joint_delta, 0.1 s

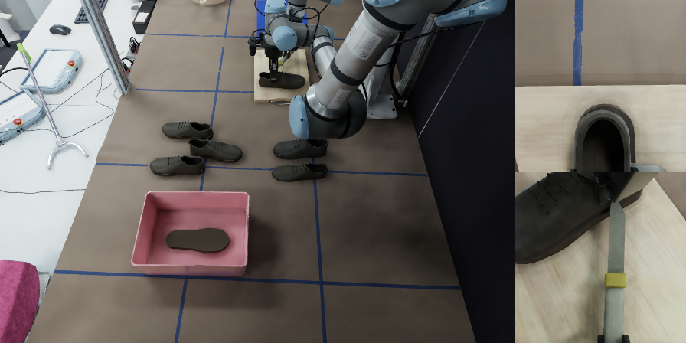R joints 19 -81 112 -64 98 17, 299 -197 52, 12 22 -97, 88 -47 0, 18. L joints -21 -143 -83 -89 -104 -77, 361 -40 59, 0 0 -100, 4 -100 0, 48. Camera 382 1123 1031, 2 -57 -82, -100 -3 -1

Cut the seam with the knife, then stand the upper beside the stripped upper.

R473481520502479513482 L500500500500500500460
